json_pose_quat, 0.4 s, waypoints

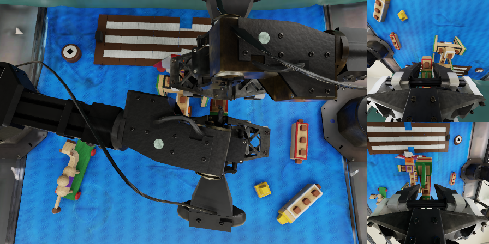R 14 -58 270, 21 -14 -97, -7 -99 13, 45. L -64 -55 220, 22 -15 -96, 8 99 -14, 31. Camera -138 9 678, 20 0 -98, 1 -100 0
{"right": {"position": [0.014, -0.058, 0.270], "rotation": [0.067, 0.991, -0.027, 0.108], "gripper": 0.045}, "left": {"position": [-0.064, -0.055, 0.220], "rotation": [0.115, 0.031, 0.990, -0.073], "gripper": 0.031}}

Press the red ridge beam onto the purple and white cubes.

{"right": {"position": [0.017, -0.060, 0.269], "rotation": [0.067, 0.992, -0.033, 0.106], "gripper": 0.046}, "left": {"gripper": 0.000}}
